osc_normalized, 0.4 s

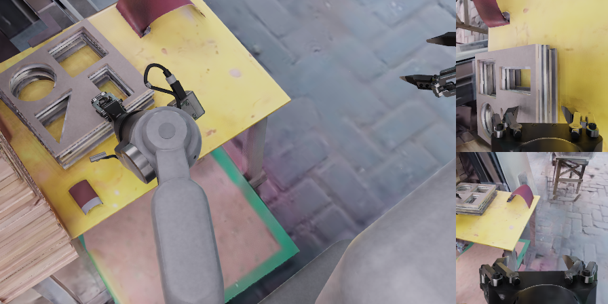R 293 -320 543, 77 23 -60, 28 -96 -2, 88. L 585 105 395, 68 4 -73, -73 -5 -68, 71. Camera 40 253 1335, 35 -27 -90, -61 -79 0

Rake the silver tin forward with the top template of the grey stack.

[0.000, 0.000, 0.000, 0.000, 0.000, 0.000, -1.00, -0.143, -0.009, 0.006, 0.003, 0.005, -0.005, -0.56]
